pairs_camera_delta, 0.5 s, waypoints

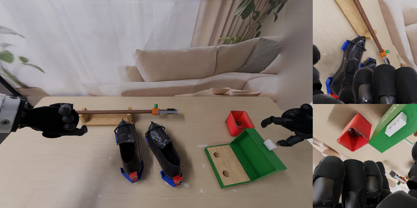R 430 107 471, -36 70 62, 18 71 -69, 50, tips -27 -118 204, -5 -185 211, -4 -124 119, -5 -129 104, 21 -117 96. L -287 73 443, -29 41 86, 93 -11 36, 53, tips -32 125 206, -7 185 200, -4 128 108, 4 136 94, 15 128 80. Camera 622, -1 -70 -72

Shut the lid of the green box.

R: position x=+23 y=+15 z=-2 rotation rx=-1.6 ry=+0.4 rz=+4.5 grip=+2 thumb thumb_x=+0 thumb_y=+0 thumb_z=+0 index index_x=+0 index_y=+0 index_z=+0 middle middle_x=+0 middle_y=+0 middle_z=+0 ring ring_x=+0 ring_y=+0 ring_z=+0 little little_x=+0 little_y=+0 little_z=+0 | L: position x=+0 y=+0 z=+0 grip=-1 little little_x=+0 little_y=+0 little_z=+0
